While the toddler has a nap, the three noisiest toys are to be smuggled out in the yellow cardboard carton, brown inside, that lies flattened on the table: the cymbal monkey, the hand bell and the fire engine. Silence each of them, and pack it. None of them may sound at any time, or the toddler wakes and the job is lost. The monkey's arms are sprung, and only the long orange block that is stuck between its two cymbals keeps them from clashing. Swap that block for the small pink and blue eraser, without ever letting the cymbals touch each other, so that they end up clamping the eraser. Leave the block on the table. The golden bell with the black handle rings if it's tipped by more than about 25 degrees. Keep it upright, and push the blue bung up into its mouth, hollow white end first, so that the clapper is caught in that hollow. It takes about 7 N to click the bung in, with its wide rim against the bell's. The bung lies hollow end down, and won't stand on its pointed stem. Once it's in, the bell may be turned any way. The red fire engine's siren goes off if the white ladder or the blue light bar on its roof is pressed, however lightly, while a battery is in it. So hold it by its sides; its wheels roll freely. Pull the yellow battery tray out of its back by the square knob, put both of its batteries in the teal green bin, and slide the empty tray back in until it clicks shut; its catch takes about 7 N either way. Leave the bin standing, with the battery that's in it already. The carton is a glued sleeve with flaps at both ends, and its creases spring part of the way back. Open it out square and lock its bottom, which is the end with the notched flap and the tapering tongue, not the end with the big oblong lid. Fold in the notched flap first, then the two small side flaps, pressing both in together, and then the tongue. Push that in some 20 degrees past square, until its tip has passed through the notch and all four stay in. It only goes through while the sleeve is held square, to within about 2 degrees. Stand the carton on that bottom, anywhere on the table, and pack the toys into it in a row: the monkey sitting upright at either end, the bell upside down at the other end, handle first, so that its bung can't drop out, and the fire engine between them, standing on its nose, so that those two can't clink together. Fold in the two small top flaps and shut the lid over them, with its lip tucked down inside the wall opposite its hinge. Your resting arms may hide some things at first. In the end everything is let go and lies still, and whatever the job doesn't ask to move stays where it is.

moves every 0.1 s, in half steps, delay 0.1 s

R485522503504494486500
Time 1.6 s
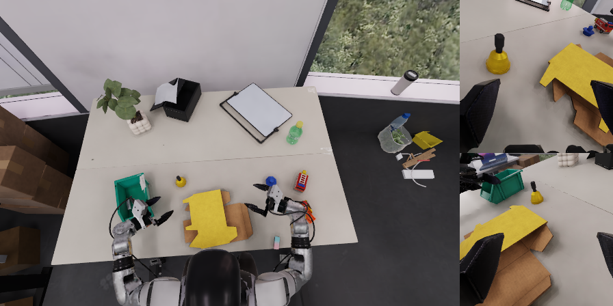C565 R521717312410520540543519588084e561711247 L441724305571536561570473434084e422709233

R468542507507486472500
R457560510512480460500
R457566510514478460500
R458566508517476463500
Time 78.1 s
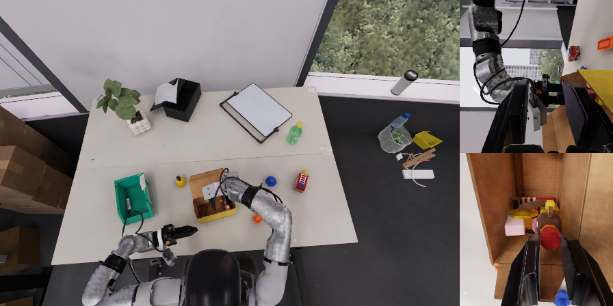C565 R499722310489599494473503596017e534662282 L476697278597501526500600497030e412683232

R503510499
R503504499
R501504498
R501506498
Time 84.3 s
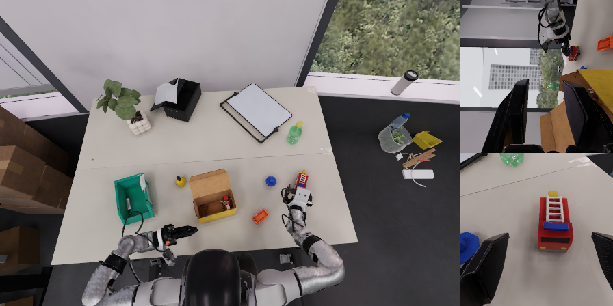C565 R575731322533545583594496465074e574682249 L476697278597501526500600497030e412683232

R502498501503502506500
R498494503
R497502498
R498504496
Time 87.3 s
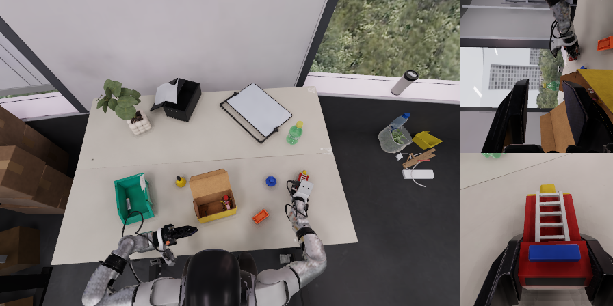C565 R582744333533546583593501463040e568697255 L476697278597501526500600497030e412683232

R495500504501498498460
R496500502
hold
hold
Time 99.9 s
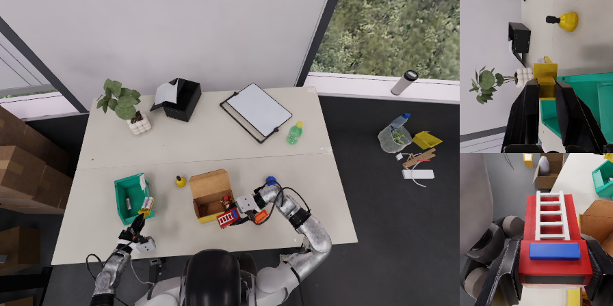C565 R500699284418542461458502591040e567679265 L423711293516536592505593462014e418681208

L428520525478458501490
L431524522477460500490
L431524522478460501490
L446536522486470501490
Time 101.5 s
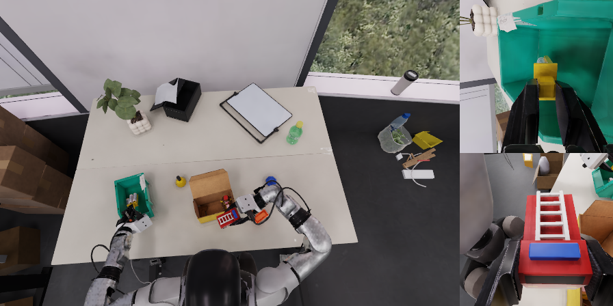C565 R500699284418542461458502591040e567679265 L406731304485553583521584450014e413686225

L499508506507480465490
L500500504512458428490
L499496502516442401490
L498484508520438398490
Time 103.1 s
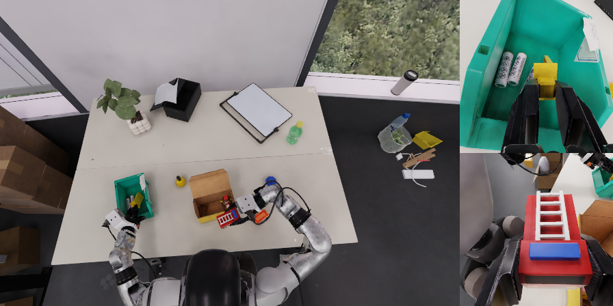C565 R500699284418542461458502591040e567679265 L406733305488553584584461538014e428714226

L502496504
L502496504
L502496504
L502496501
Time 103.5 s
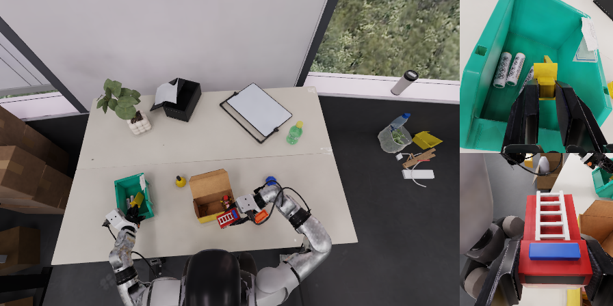C565 R500699284418542461458502591040e567679265 L406733305488553584584461537014e428714226

hold
hold
hold
hold
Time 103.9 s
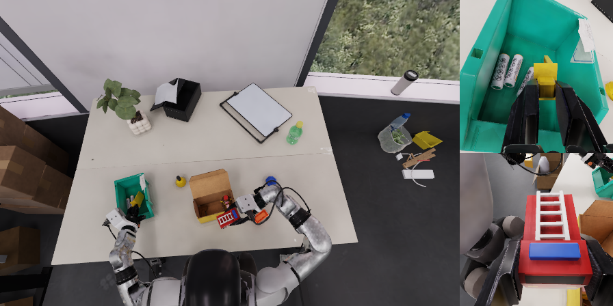C565 R500699284418542461458502591040e567679265 L407732306488553584585461536014e427713226

L502470485
L504438470
L508418463502502501490
L512418463504506500490
L520440474509514508490
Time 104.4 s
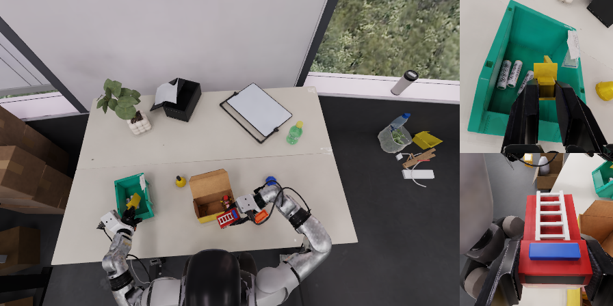C565 R500699284418542461458502591040e567679265 L407722301488553584585463536014e426711224

L525462485515522514490
L527480493520526521490
L524488495523526525490
L527488497523528528490
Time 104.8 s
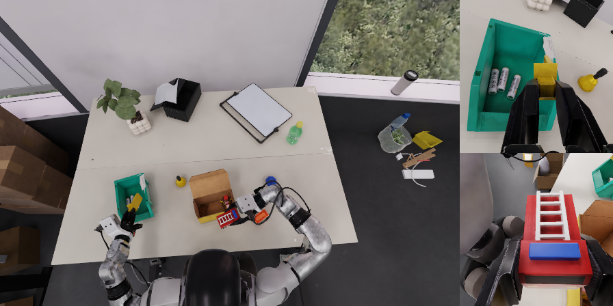C565 R500699284418542461458502591040e567679265 L411716298496544590592467521014e426710219

L529490498523530528490
L532490498523528528490
L533490496525528529490
L535490492524528530490
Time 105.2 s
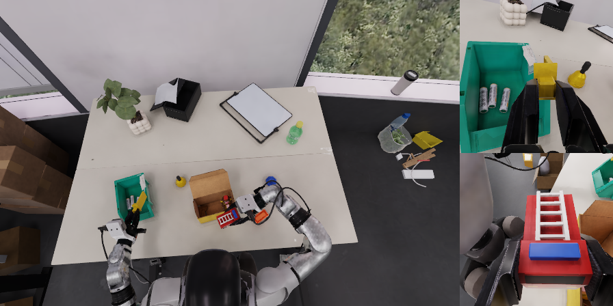C565 R500699284418542461458502591040e567679265 L417714298506531595598481500014e429710214

L536490491524528530490
L536490491524526530490
L537492489524524530490
L538492487523524532490
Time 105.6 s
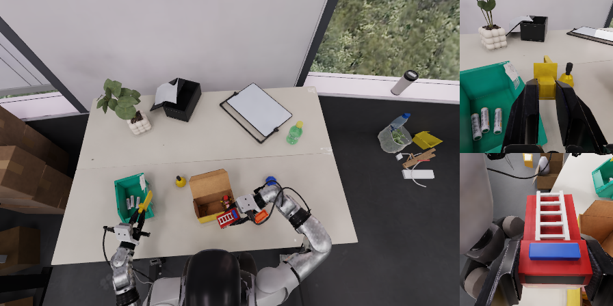C565 R500699284418542461458502591040e567679265 L423711297518518597598500482014e432711211

L540492484523524532490
L542490483523522532490
L542490483526522531490
L543490481524522530490
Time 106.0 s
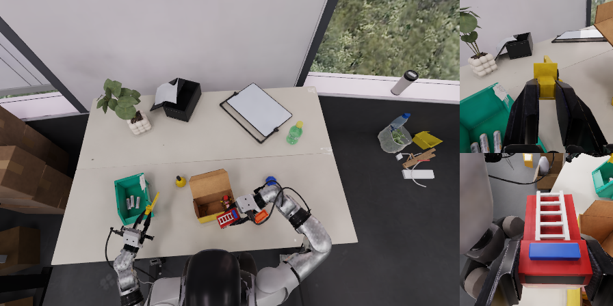C565 R500699284418542461458502591040e567679265 L430709295530508595592523469014e435712209

L544490480524522530490
L547488479526524531490
L547488479526524531490
L547488479524524530490
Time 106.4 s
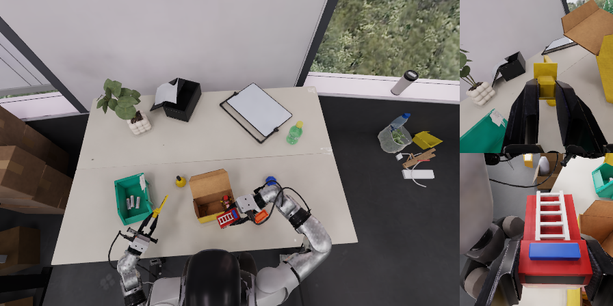C565 R500699284418542461458502591040e567679265 L438706292542501591581546462014e437713209

L547486479525522529490
L546488476526524527490
L546488476526524527490
L545488475524526526490
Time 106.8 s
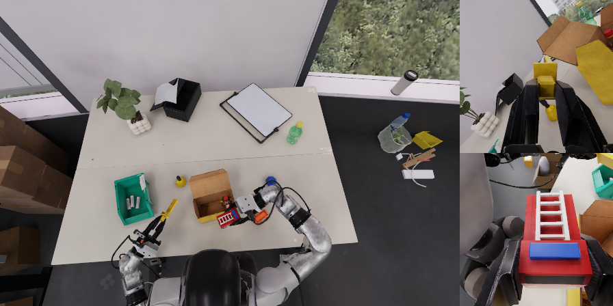C565 R500699284418542461458502591040e567679265 L446703288555497584564566460014e437714209

L545486475525526524490
L545486475525526524490
L545486475525528524490
L543488474525528524490
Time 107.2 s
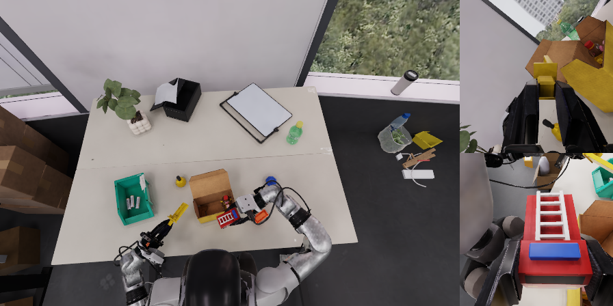C565 R500699284418542461458502591040e567679265 L454700284568495573546581463014e436714211

L543486474526530522490
L541488473526528520490
L541488473526530520490
L539488472526530520490
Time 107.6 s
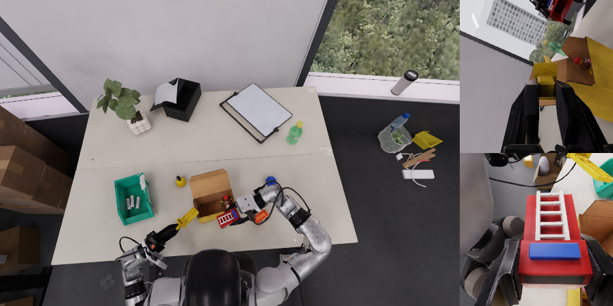C565 R500699284418542461458502591040e567679265 L461698280581496559526592471014e433715215

L538488474526530520490
L524490482516520509490
L522492483512520507490
L519492483512520507490
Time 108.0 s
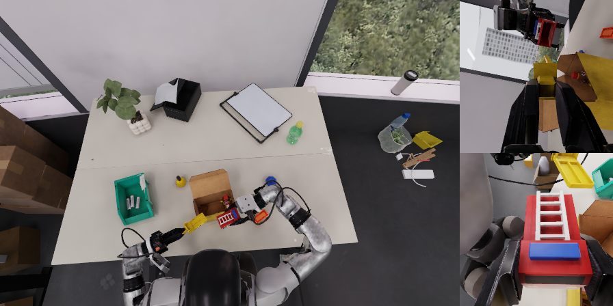C565 R500699284418542461458502591040e567679265 L467696277589500546510598481014e431714219

L522490483515520506490
L514492487511512502490
L512492488508512502490
L513494489508512502490
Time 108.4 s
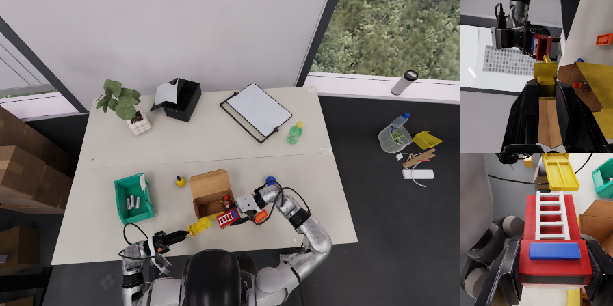C565 R500699284418542461458502591040e567679265 L470695274593502537503599489014e429714222

L514492487510516503490
L514492487510516503490
L512494488508514502490
L507494492503508499490
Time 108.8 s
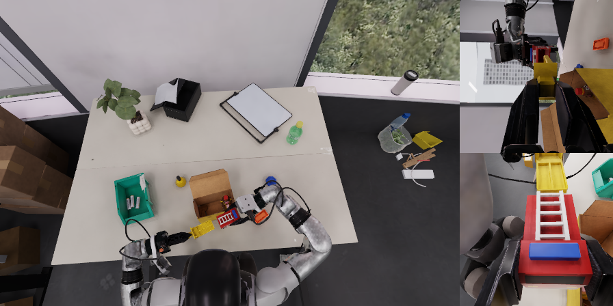C565 R500699284418542461458502591040e567679265 L472694273595505529496600495014e427713225

L504496498
L501496498e506506501
hold
L500494500500500493490
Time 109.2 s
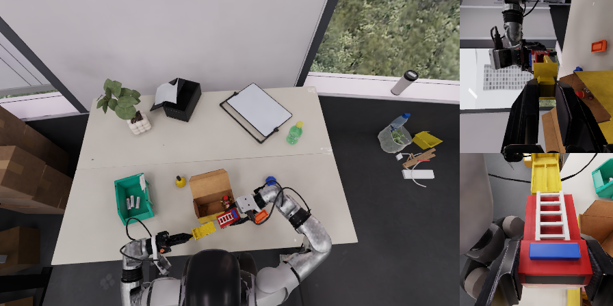C565 R500699284418542461458502591040e567679265 L473694272596506527494600497014e427713226

L500494500
L500496500
hold
hold
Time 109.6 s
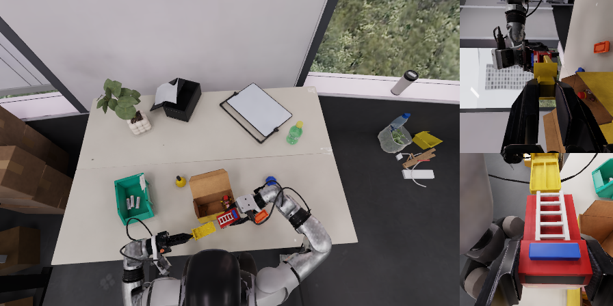C565 R500699284418542461458502591040e567679265 L473694272596504527497600497014e428713226

hold
hold
hold
L512502507499498502490
L522502513499494502490
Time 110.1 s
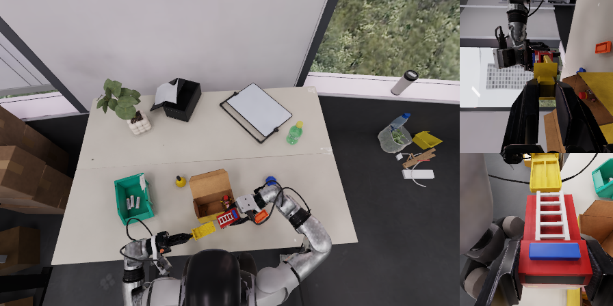C565 R500699284418542461458502591040e567679265 L473694272596503527498600497014e428714226

L536506518
L542508520
L550514522
L555518525
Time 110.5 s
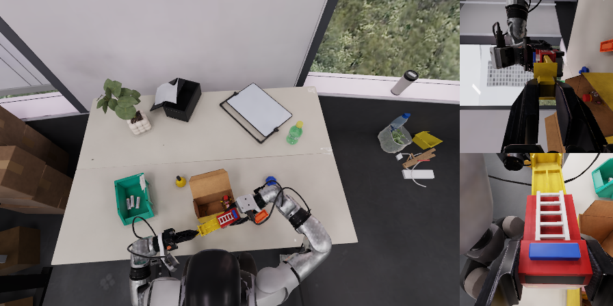C565 R500699285418542461459503591040e567679265 L478694275596503529498600497014e432717229

L561518526
L557514526
L540510519
L533508515
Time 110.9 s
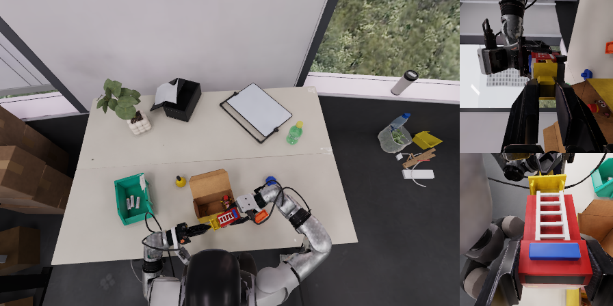C565 R500699285418542462459503591040e567679265 L488696279596503529498600497014e438722234

L530506513
L524504510
L521504508
L521502508
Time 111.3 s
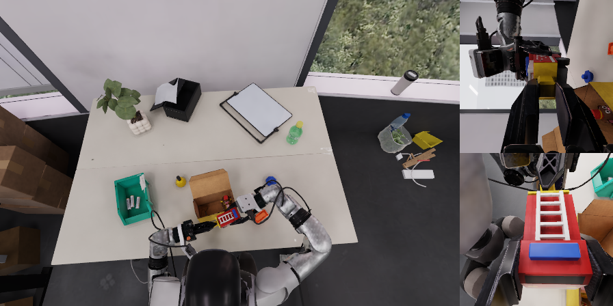C565 R500699285418542462459503591040e567679265 L492696281596504529497600496014e442723237

L523502509
L520500509
R493500496 L511500502
R491500495 L502500497
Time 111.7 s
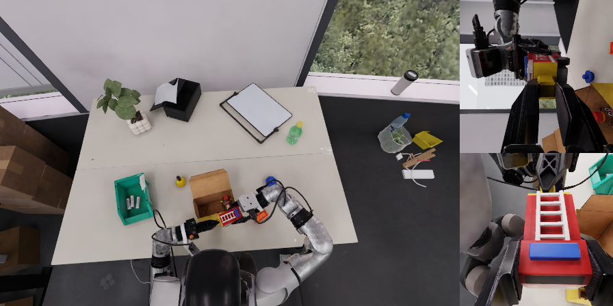C565 R502699286418544463460503592040e567678264 L494696283595504530497600496014e443723238

R491500495 L495498493
R491500495 L497498494
R493500496 L500500496
R496500495 L504500498
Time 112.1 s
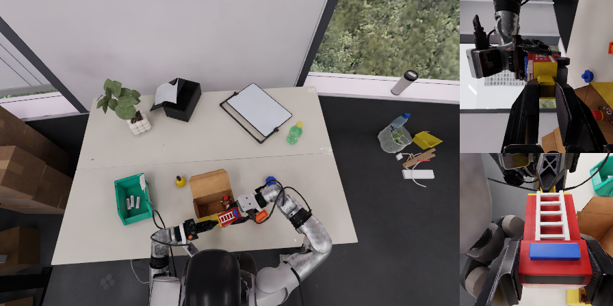C565 R501699285418543462460503591040e567678265 L493696282595504530497600496014e442723238

R496500495 L504500498
R496500495 L504500498
R496500495 L504500498
R498500496 L505500499
R498500496 L505500499
R498500496 L505500499
R498500496 L505500499
R498500496 L505500499
R498500496 L505500499
R498500496 L505500499
R498500496 L505500499
R498500496500498500523 L505500499
R498500496500498500523 L505500499
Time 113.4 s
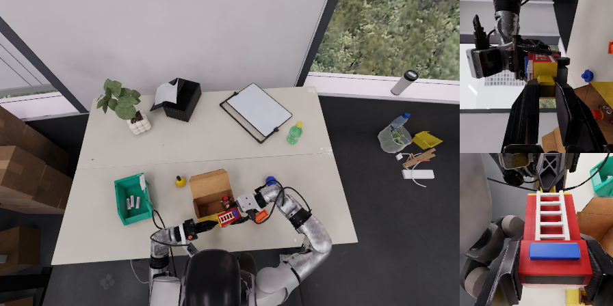C565 R500699285418543462459503591041e567679265 L493696282595504530497600496014e442723237

R497500498500498500519 L504500498
R502502504 L503496499
R502502504 L501496498
R503502502
